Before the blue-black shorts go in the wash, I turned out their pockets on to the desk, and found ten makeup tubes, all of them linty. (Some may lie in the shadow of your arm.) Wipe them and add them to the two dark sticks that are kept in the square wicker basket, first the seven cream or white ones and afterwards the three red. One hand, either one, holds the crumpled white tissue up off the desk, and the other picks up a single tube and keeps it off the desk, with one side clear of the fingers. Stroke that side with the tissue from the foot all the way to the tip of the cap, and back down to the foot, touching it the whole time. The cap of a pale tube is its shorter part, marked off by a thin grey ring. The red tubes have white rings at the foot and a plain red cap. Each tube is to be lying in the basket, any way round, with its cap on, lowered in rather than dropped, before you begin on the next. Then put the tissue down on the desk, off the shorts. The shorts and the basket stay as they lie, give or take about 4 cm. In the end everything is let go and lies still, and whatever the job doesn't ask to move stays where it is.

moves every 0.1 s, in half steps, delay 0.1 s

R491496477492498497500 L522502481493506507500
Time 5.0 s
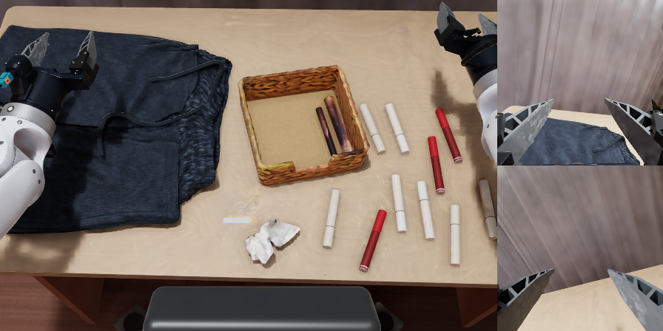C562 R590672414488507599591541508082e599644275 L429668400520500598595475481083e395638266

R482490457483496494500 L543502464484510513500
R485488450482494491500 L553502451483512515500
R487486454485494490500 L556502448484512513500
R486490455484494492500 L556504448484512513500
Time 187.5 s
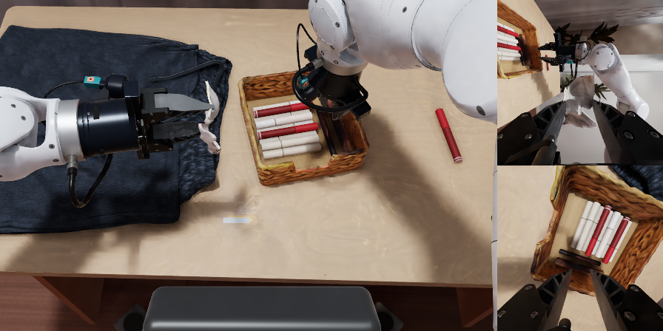C562 R536695377499600508447493584027e557586314 L490648344599509513509400501038e389607277

R561500502504468498500
R552500501502480497500
R551498502501480498500
R561500502502470497500e536498492
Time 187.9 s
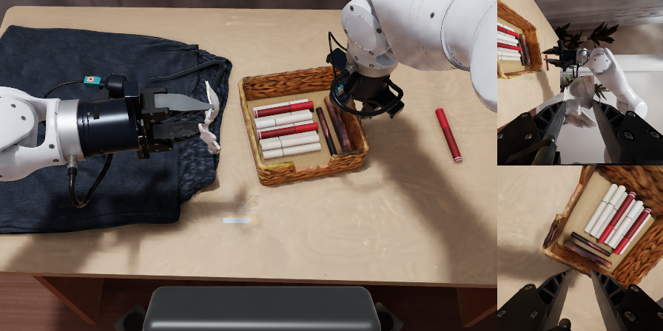C562 R545696377500600509434493575027e561584313 L490648344599509513509400501038e389607277

R552500501502482497500
R546500499500480500500
R561500502501468498500
R553500503504482498500
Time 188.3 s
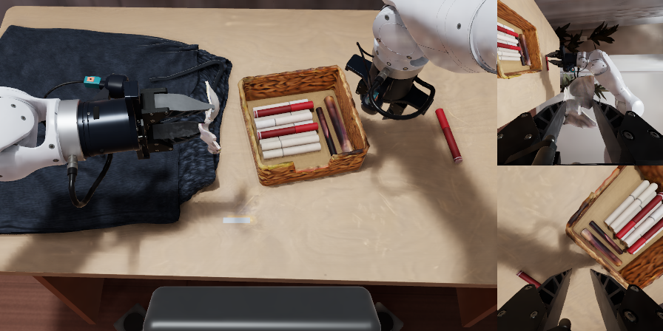C562 R557697377499600509418494557027e567584312 L490648344599509513509400501038e389607277

R553498503504482498500
R561500502502468497500
R552500501501480498500
R551500502501482498500
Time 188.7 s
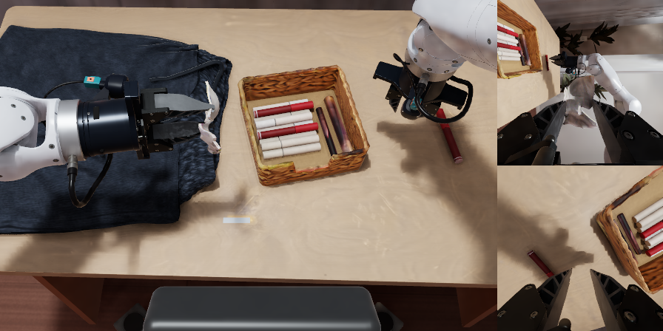C562 R568697377499599511409495541027e572584310 L490648344599509513509400501038e389607277

R563502503502470497500
R552504501501480498500
R548508500501480498500
R551508502504470498500
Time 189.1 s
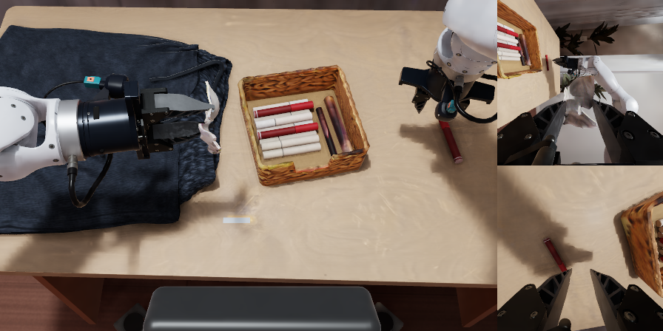C562 R578697378499599512403496523027e576585309 L490648344599509513509400501038e389607277

R544508498501482498500
R534510499501482498500
R532512502502474497500
R531512501501478498500
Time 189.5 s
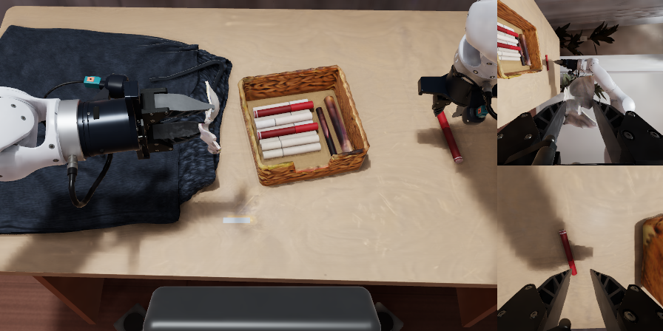C562 R586699378499599513400498504027e578588309 L490648344599509513509400501038e389607277

R522512503501482498500
R518512502503484499500
R513512502503486499500
R513510502501490498500
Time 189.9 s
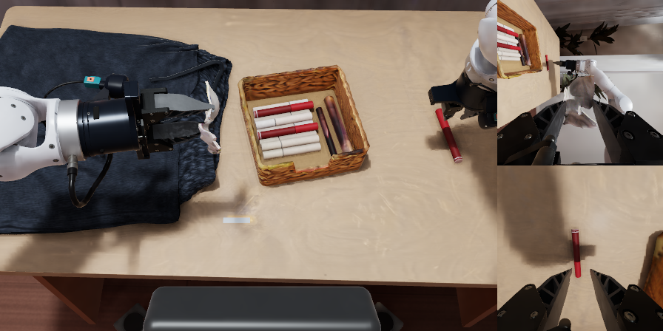C562 R590702378498599513401499490027e579590309 L490648344599509513509400501038e389607277

R508510503
R505512503
R503514502
R501508503
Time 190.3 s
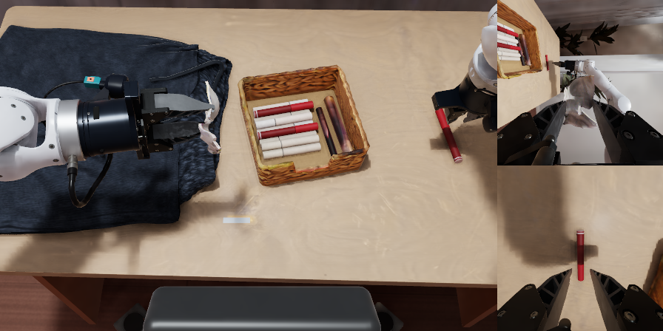C562 R592704378498599513401500487027e580592309 L490648344599509513509400501038e389607277

hold
R499500504
hold
hold
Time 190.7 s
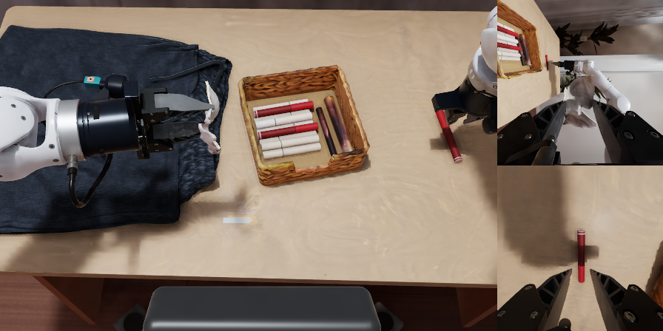C562 R592705378498599513401500487027e580593309 L490648344599509513509400501038e389607277

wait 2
R499514497
R500528493
R502540494
R500542500
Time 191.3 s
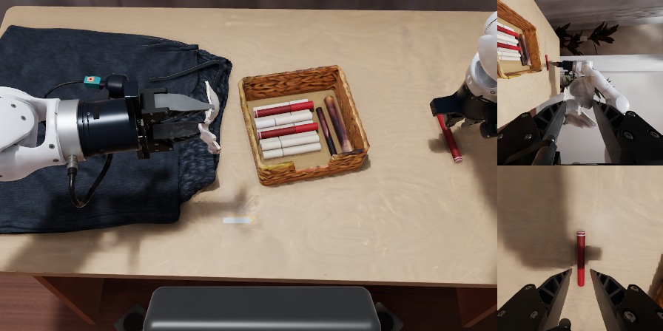C562 R592709377498599514401500486027e579596309 L490648344599509513509400501038e389607277

R499536502
R497528501
R500514500500500500472
R498506499500500500472
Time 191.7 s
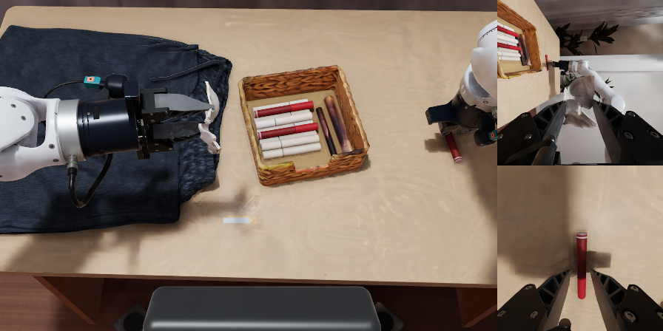C562 R592715378498599513401500487020e578601310 L490648344599509513509400501038e389607277

R500500500500500500487
R500500500500500500488
R500500500500500500488
R500500500500500500488
R498470499498506506490
R497440498498510511490
R502450504502508508490
